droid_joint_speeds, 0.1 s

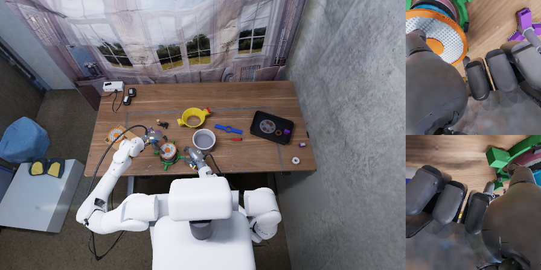R joints -75 -14 -43 -116 -57 -32 3, 391 102 51, 16 55 -82, -97 26 -2, 32, tips -51 -146 231, -49 -187 232, -17 -148 130, 6 -146 128, 25 -145 122. L joints 67 58 5 -119 30 -3 -39, 432 222 100, -17 1 -99, 98 -11 -17, 72, tips -88 126 220, -90 211 218, -37 148 124, -17 150 123, 3 155 118. Camera -130 -5 1335, 46 -2 -89, -5 -100 -1

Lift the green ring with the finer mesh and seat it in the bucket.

[0.00, 0.00, 0.00, 0.00, 0.00, 0.00, 0.00, 0.64, 0.000, 0.000, 0.000, 0.000, 0.000, 0.000, 0.000, 0.000, 0.000, 0.000, 0.000, 0.000, 0.000, 0.000, 0.000, 0.09, 0.02, -0.07, -0.07, -0.01, 0.03, 0.00, 0.20, 0.000, 0.000, 0.000, 0.000, 0.000, 0.000, 0.000, 0.000, 0.000, 0.000, 0.000, 0.000, 0.000, 0.000, 0.000]
